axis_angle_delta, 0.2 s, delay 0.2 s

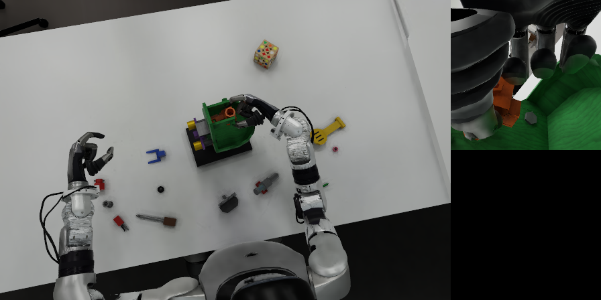R 384 -19 176, -19 93 -33, -98 -20 0, 31, tips -9 -78 133, -10 -121 133, 2 -77 89, 16 -82 84, 33 -86 75. L 358 283 205, 51 -75 -42, 85 49 17, 28, tips -6 76 134, -7 117 133, 3 80 84, 18 83 80, 32 84 73. Camera 136 38 864, 24 -4 -97, -17 -99 0

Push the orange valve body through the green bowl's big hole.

right position: 0.1 0.5 0.0; rotation: -0.83 0.24 0.50 0.7; gripper: 1.7; thumb: 0.0 0.1 0.0; index: 0.0 0.0 0.0; ring: 0.0 0.0 0.0
left rotation: -0.86 0.07 -0.51 0.1; gripper: 3.1; thumb: 0.0 0.0 0.0; index: 0.0 0.0 0.0; ring: 0.0 0.0 0.0
